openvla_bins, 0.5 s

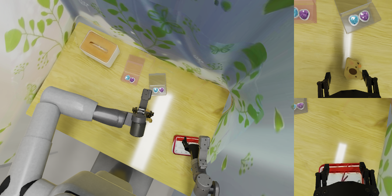R 229 208 960, 6 -52 85, 100 9 -2, 69. L -18 67 1011, 9 -16 98, 97 24 -5, 72. Camera 1096, 0 -16 -99

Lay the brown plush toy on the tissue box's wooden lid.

128 128 128 128 128 128 246 138 142 138 125 127 121 255
